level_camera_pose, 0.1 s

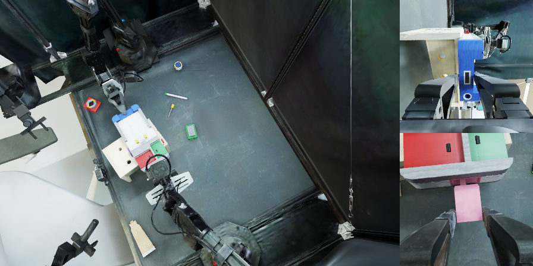R -122 892 136, -33 72 62, 88 -1 48, 26. L -277 897 358, 56 2 -83, 1 -100 -2, 22. Camera 1037, 0 95 30, 100 0 0
R470723284467572562588499548026 L431724339556502417501400498022

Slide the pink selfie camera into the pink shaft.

R470725286469573561589498546000 L431724340556502417501400498000
